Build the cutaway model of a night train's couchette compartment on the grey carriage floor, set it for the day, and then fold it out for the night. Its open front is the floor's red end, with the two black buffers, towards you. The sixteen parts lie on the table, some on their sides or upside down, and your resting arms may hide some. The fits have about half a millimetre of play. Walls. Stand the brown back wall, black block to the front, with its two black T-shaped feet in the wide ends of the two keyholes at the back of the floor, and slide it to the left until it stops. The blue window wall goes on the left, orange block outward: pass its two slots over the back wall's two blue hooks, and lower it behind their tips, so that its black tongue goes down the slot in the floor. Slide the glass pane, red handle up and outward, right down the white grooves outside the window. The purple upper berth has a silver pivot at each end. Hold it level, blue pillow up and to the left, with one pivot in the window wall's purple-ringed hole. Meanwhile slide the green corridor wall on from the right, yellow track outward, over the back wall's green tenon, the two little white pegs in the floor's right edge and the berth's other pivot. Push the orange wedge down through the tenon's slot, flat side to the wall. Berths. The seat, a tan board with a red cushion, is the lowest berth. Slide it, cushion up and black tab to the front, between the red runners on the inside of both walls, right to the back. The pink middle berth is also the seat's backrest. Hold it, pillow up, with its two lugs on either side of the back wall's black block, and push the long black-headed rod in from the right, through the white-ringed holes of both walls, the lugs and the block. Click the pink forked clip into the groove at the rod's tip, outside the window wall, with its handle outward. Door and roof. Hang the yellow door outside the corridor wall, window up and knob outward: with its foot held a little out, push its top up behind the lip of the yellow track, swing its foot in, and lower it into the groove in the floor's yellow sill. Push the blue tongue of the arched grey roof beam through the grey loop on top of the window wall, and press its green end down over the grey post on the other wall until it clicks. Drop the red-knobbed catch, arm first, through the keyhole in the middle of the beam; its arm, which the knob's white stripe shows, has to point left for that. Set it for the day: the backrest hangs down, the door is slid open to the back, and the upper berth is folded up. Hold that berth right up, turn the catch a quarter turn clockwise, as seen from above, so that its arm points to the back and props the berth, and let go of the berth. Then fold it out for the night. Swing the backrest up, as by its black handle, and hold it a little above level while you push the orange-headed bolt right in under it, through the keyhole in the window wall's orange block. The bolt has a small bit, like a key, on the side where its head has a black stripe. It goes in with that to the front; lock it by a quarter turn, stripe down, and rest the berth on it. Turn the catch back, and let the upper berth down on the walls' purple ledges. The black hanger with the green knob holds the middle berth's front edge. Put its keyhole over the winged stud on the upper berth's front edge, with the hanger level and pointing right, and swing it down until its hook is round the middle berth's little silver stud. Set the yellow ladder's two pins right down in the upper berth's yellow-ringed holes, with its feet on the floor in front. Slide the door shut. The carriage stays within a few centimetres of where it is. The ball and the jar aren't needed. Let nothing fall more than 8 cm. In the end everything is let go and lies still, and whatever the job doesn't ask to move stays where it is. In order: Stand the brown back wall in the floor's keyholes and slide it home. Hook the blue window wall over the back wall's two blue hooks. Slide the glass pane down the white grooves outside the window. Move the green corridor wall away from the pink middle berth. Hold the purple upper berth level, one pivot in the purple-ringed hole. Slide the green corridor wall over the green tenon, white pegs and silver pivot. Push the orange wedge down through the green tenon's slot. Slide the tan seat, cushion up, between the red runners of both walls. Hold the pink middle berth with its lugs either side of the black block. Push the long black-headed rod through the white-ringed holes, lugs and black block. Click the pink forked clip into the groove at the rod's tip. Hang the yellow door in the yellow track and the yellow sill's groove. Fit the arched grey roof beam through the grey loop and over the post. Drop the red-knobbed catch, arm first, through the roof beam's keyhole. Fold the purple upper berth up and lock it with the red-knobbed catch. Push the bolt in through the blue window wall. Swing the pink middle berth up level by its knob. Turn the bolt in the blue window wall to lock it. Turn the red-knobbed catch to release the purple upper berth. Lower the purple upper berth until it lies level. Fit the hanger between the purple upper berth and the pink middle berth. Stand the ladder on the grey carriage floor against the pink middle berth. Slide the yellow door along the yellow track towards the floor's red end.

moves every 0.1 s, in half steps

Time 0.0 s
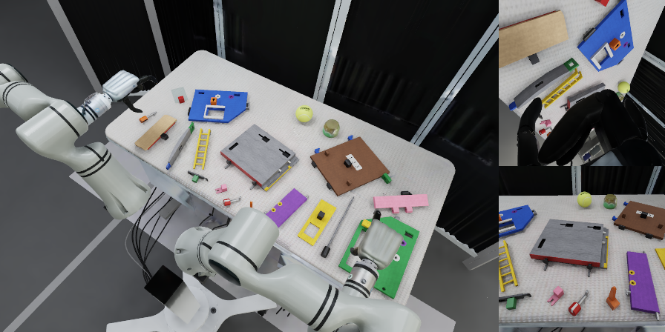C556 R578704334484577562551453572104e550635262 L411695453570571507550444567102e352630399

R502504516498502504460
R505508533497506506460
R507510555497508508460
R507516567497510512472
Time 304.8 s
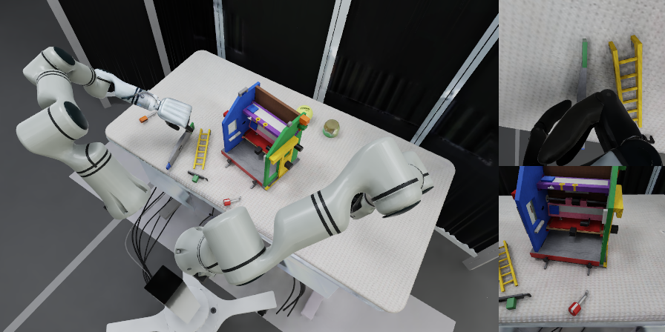C556 R566701372463516592532595497027e551600312 L438726441496599488594500466026e375632417

L497516494
L496514496
L500508496
L500504496
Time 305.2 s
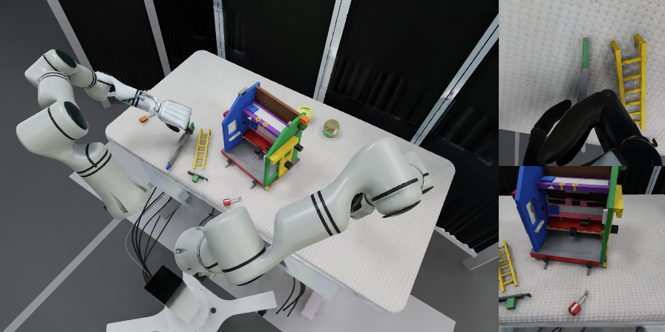C556 R566701372463516592532595497027e551600312 L437728441496599488594500466026e375634416

hold
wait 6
L498514498
L498526496
L498528496
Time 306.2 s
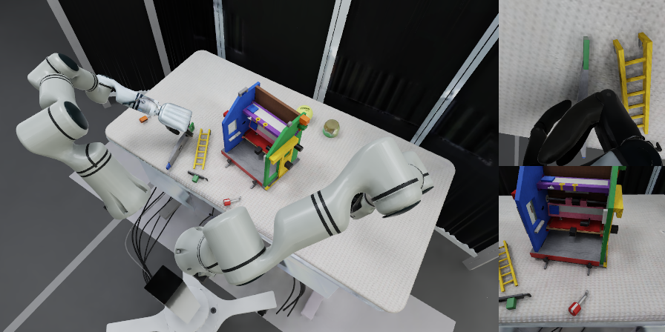C556 R566701372463516592532595497027e551600312 L437731440496599488594500466026e375637416

L500514498
L500512498
L500512498
L498514498
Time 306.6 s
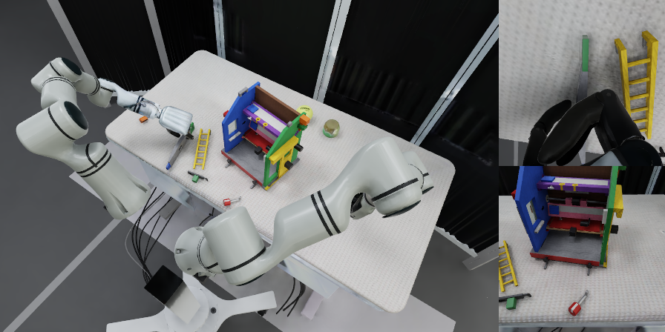C556 R566701372463516592532595497027e551600312 L437734439496599488594500466026e376640416

L498514500
L498516500
L500512498
L500506498
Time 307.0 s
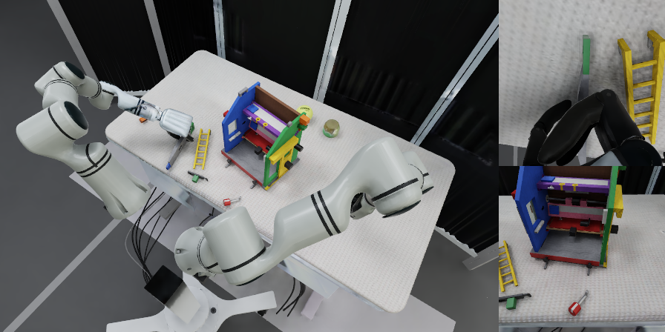C556 R566701372463516592532595497027e551600312 L437737439496599488594500466026e377642415

hold
L500500502500500502471
L500500502500500502471
L500498502500500500493
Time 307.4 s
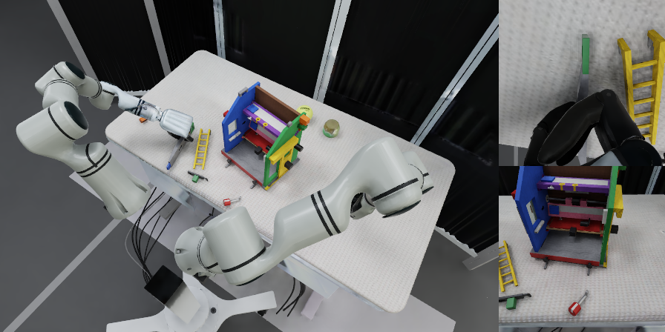C556 R566701372463516592532595497027e551600312 L437737439496599488594500466012e377642415

L500500502500500500493
L500500502500500500493
hold
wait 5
L500490500
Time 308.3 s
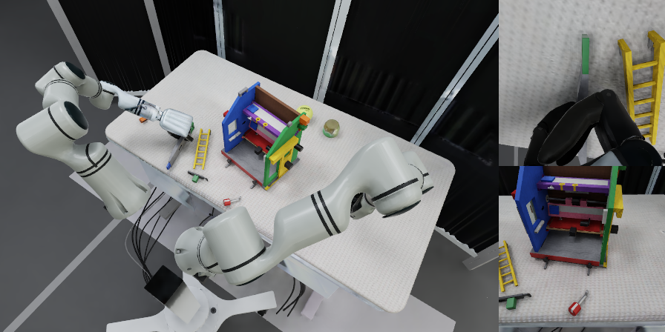C556 R566701372463516592532595497027e551600312 L437736439496599488594500466012e377641415

L500480500
L502458500504502500493
L508442499506504501493
L523428488516510502493
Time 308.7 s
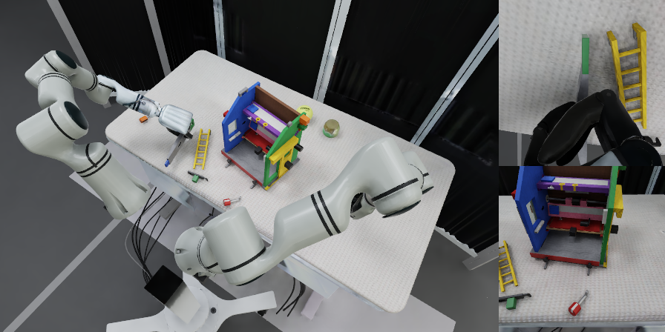C556 R566701372463516592532595497027e551600312 L439728437495599491593501463012e374632416

L536422480524516502493
L545418470526520503493
L547420471530522503493
L550420467532522503493
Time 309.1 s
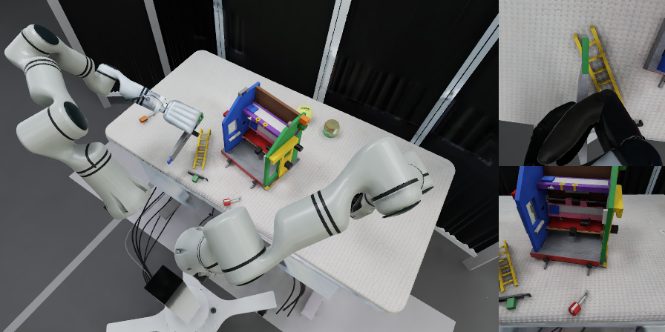C556 R566701372463516592532595497027e551600312 L450710429494599514585513449012e373613415

L550420467532522503493
L552420465532524503493
L552420465532524503493
L552420465534524501493
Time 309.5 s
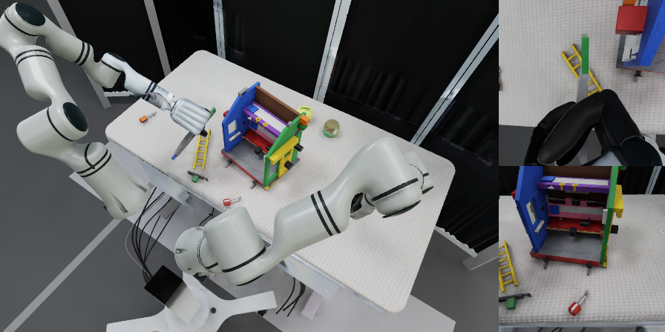C556 R566701372463516592532595497027e551600312 L459697422496594533576524440012e375601412

L552422467534524501493
L553434471532524503493
L555444477532524505493
L554460485534524505493
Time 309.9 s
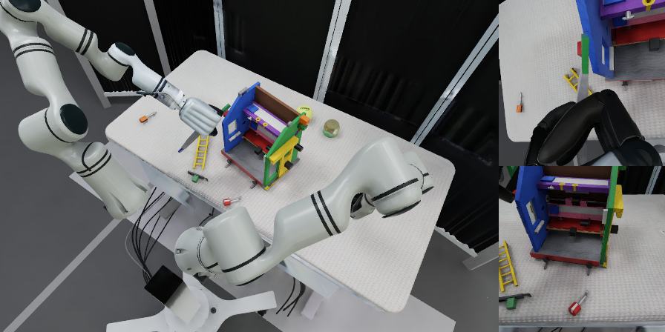C556 R566701372463516592532595497027e551600312 L470684416501585553565540435012e382590410

L553474491534526505493
L553480495531524507493
L555480493531524507493
L555480495534526505493
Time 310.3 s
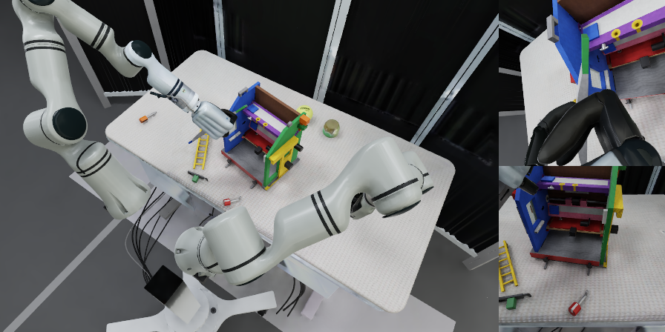C556 R566701372463516592532595497027e551600312 L481680414508571570551558436012e395584408

L555482493534526505493
L555482493532524505493
L555482493531524507493
L555482493531524507493
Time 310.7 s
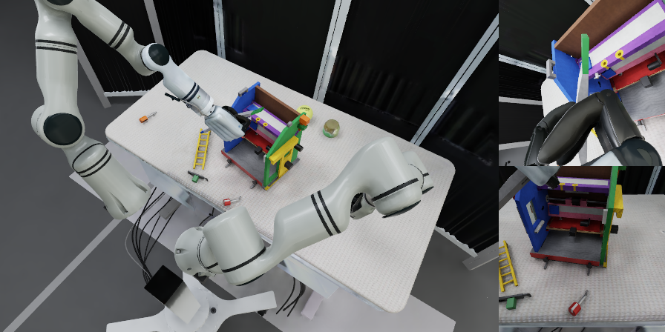C556 R566701372463516592532595497027e551600312 L492676413519554582537573443012e409578403

L555482491532526505493
L555482491532526505493
L555482493531524507493
L555482491531524507493
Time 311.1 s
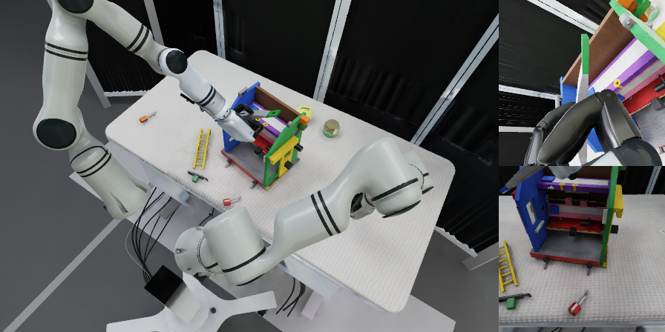C556 R566701372463516592532595497027e551600312 L503673411532536588525586455012e422574393

L555484489531526507493
L553484491531526507493
L553484491531524507493
L553484491531524507493
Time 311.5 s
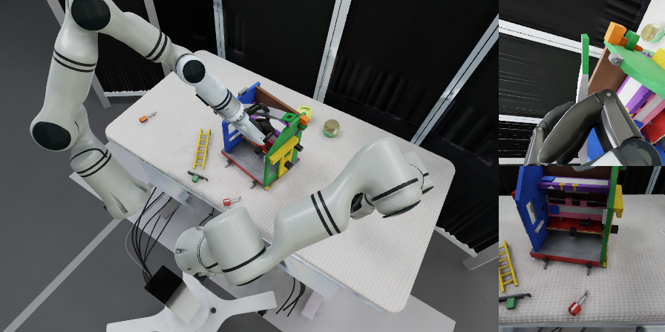C556 R566701372463516592532595497027e551600312 L514669410546519587514595473012e432573383

L553484491529524507493
L531490495518516504493
L524496496516514504493
L528498499522516504493
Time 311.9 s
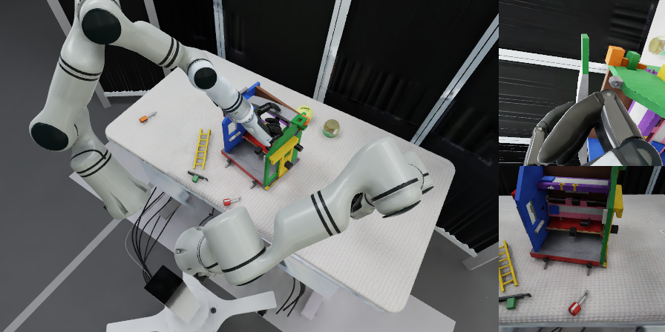C556 R566701372463516592532595497027e551600312 L521667409556507583508599486012e438574377

L524498498516512504493
L505508507508506503493
L497516512506504501493
L495518512
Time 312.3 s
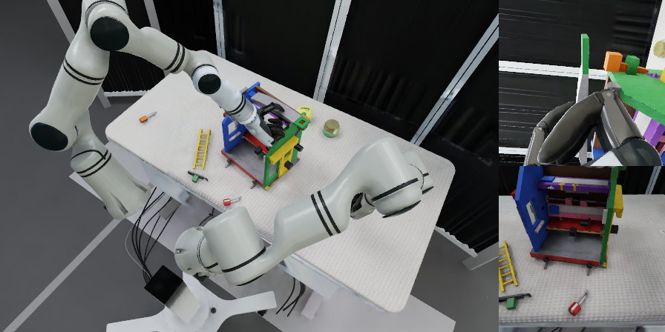C556 R566701372463516592532595497027e551600312 L523669410560503580506599492012e440576375

L493516507
L493512505
L491512505
L493512505
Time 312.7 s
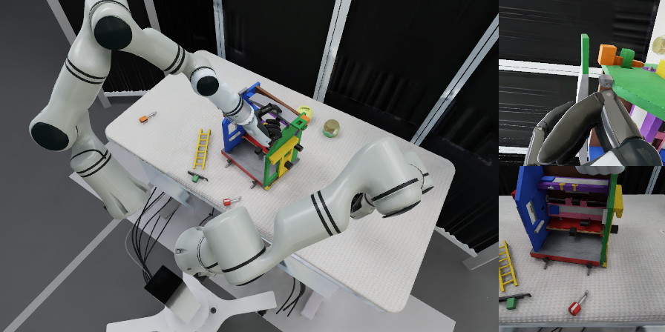C556 R566701372463516592532595497027e551600312 L522671412560502580506600492012e441577377

L496508504
L498506502
L498506500502502502493
L498504500
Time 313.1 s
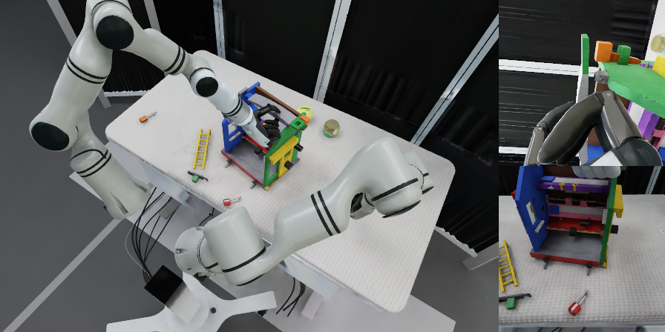C556 R566701372463516592532595497027e551600312 L521673412560503580505600493012e441577378

hold
hold
hold
L496500504
L491502507498500502493
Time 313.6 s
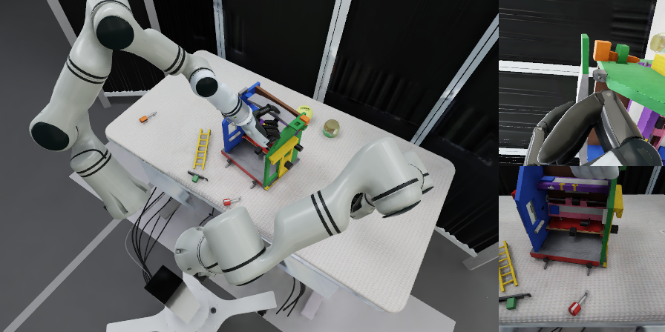C556 R566701372463516592532595497027e551600312 L520673413560503580505600493012e441577378

L489504509
L491502507498500502493
L493500505
L496500504
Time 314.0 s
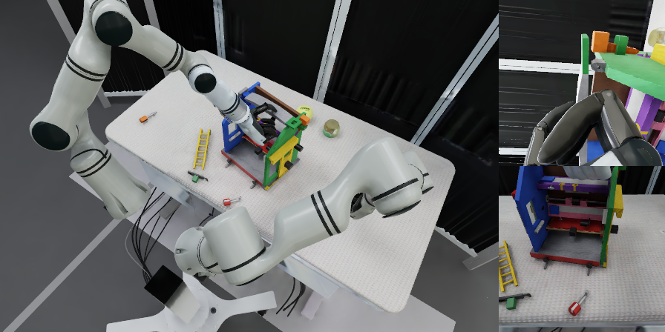C556 R566701372463516592532595497027e551600312 L519673415560504580503600492012e440577380

L496498504
L494498503
L491500507
L500500500
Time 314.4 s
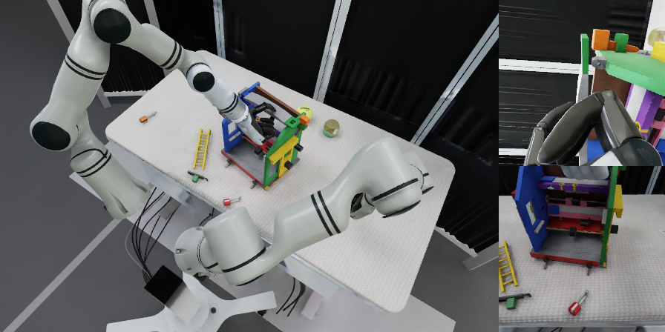C556 R566701372463516592532595497027e551600312 L518673415560505580503600492012e439577381

L500500500
hold
hold
hold
L498500502
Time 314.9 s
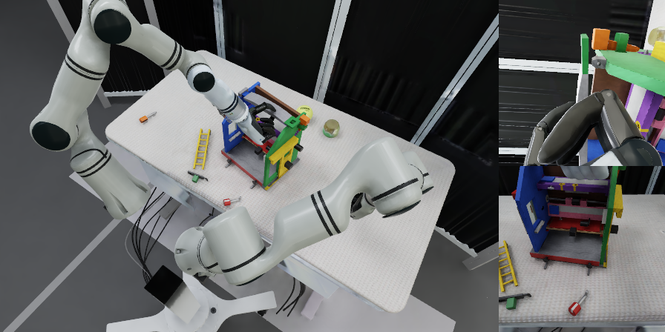C556 R566701372463516592532595497027e551600312 L518673415560504580503600492012e439577381

L496500504
L498498502
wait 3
L498500502
L493500505500502502493
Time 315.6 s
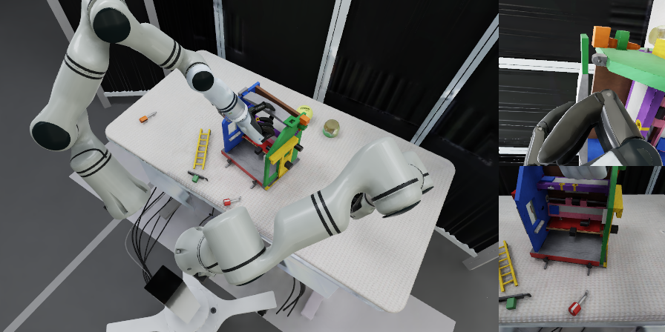C556 R566701372463516592532595497028e551600312 L517673415560505580503600492012e439577382

L491502509
L491502511
L495500508
L498500504
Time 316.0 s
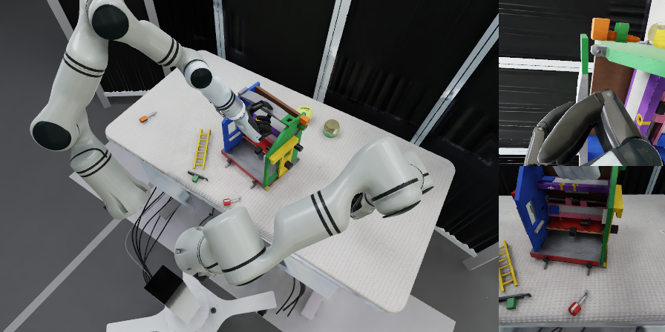C556 R566701372463516592532595497028e551600312 L516674417561505579502600492012e438577383

hold
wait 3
L500502500502500502493
L502504498504498504493
L502506498505498507493
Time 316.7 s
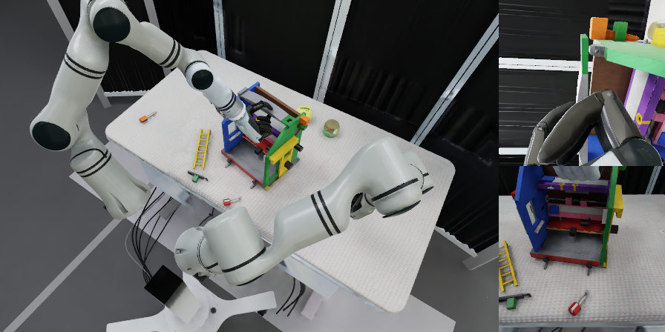C556 R566701372463516592532595497028e551600312 L516674417560505580501600493012e439577382

L502508498506500505493
L500510500506500505493
L500512500505500507493
L500514500507500509493
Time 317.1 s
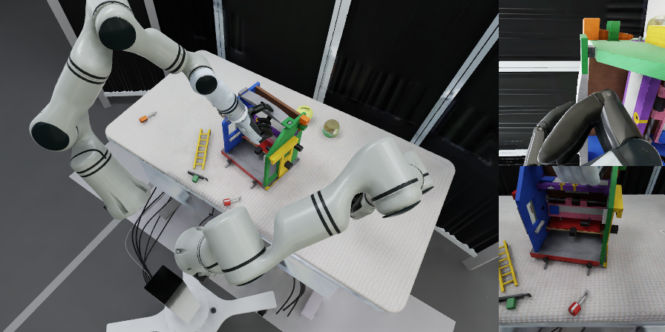C556 R566701372463516592532595497028e551600312 L516676417560504580496600498012e442578377

L500516500507500509493
L498512500505500507493
L498506500
L496506500
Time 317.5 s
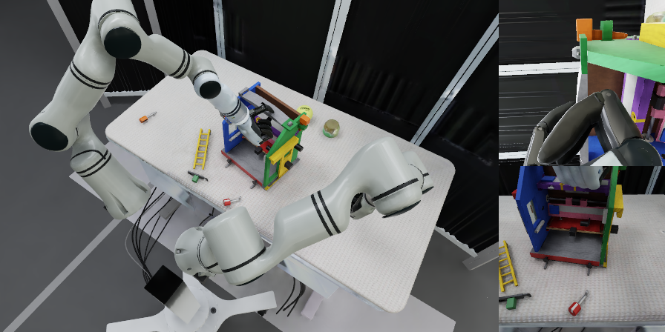C556 R566701372463516592532595497028e551600312 L517677417560503580495600500012e444579375

L496506500
L496506500
L496506500
L496506500
L496506500
L496506500
L496506500
L496506500500500502520
L496506500500500502520
L496506500500500502510
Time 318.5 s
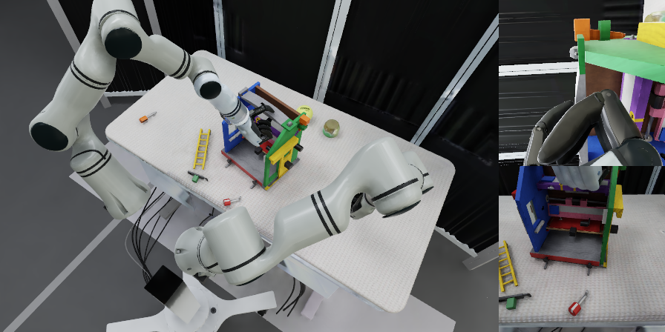C556 R566701372463516592532595497028e551600312 L516677417560504580494600500020e444579375

hold
hold
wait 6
L495500493
L489500487
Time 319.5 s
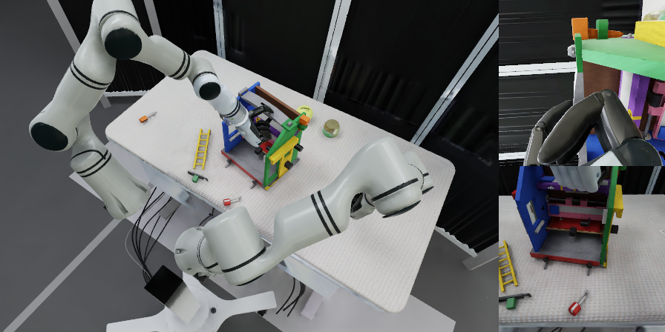C556 R566701372463516592532595497028e551600312 L515678416560504580494600500021e444578374

L481498474
L475496465496500500500
L479498470486498501500
L486496477476498500500
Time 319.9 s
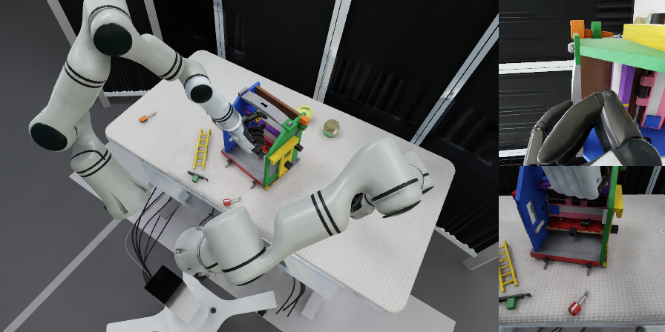C556 R566701372463516592532595497028e551600312 L510678410560510580492599494021e441576375

L491498487468498503516
L496498496462496502516
L498496500460494502509
L496500498458494502500
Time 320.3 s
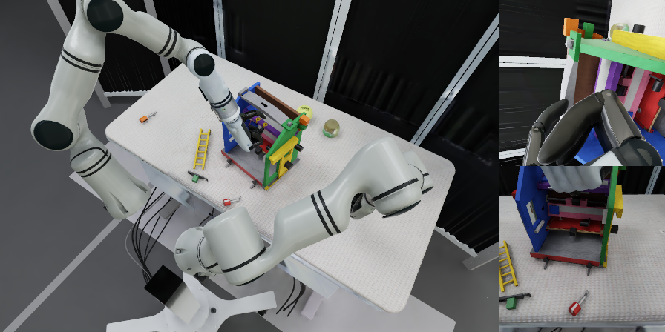C556 R566701372463516592532595497028e551600312 L509679409557532575490594468034e434578390

L496500498458496502500
L494500497459496504500
L494504495460496502500
L493510489460496502500
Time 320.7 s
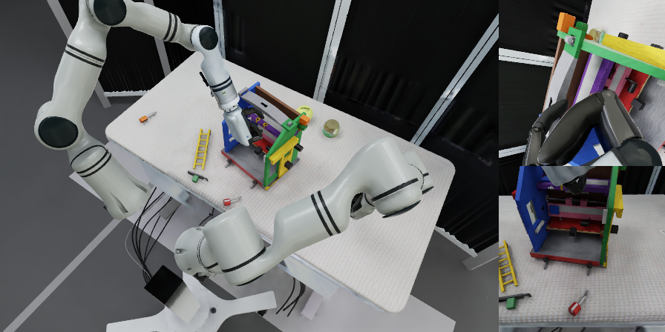C556 R566701372463516592532595497028e551600312 L507680408555554564489581442034e429585401

L480528478462492496500
L472540463465490488500
L464550458469488487500
L468548463475486485500
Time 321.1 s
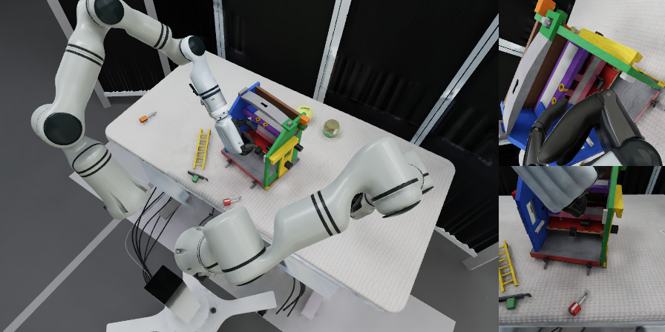C556 R566701372463516592532595497028e551600312 L501688401556563554498566425034e422593411

L469546465477488486500
L469546465477488488500
L469548465477486488500
L470546463479488486500
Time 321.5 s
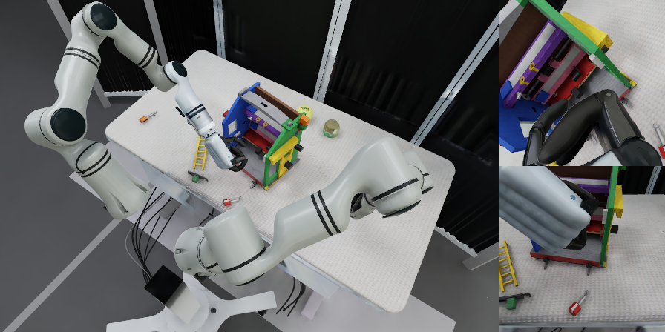C556 R566701372463516592532595497028e551600312 L495698393559565548510554416034e411606419

L470548463479488486500
L468548463477486488500
L470548463477486488500
L470546463477488488500
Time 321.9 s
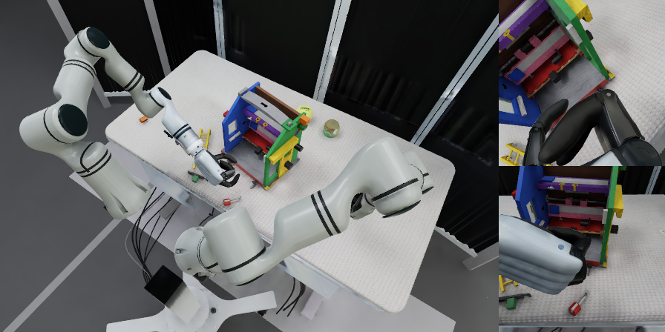C556 R566701372463516592532595497028e551600312 L488708386562565544522539411034e399625423

L468550461477488486500
L470546463477488486500
L470548463477488488500
L471548465479490488500
